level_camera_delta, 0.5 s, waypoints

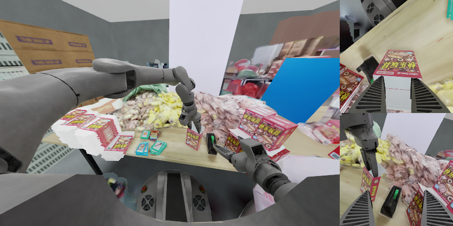R 289 374 357, 2 33 94, 95 -30 9, 119. L 173 442 532, 30 94 18, -73 10 67, 61. Base. Camera 599, 0 50 87, 100 0 0

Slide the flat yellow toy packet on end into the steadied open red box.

R500500500500500500499 L500498496499500500499 B500500500
